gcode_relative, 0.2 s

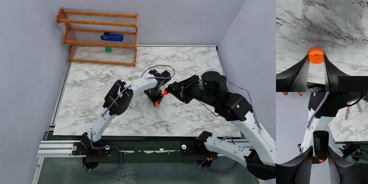R 186 -101 336, 66 56 -50, -39 -31 -86, 25. L 265 -73 13, 0 -1 -100, 56 -83 1, 24. Camera -171 52 941, 49 -1 -87, -1 -100 1

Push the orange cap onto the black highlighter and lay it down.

T1 G91 G1 X0.0 Y0.0 Z0.0 A0.0 B0.0 C0.0 S0.0
T2 G91 G1 X-0.6 Y1.2 Z17.4 A-0.4 B0.0 C0.1 S0.0
